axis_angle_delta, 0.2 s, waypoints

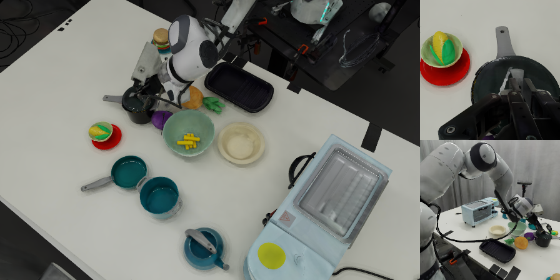R 747 -108 112, 41 -56 -72, -82 -58 -2, 12. Camera 995 513 981, -31 -34 -89, -74 67 1

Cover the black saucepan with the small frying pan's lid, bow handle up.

position: 0.4 0.0 0.0; rotation: -0.65 -0.66 0.37 0.4; gripper: 0.0
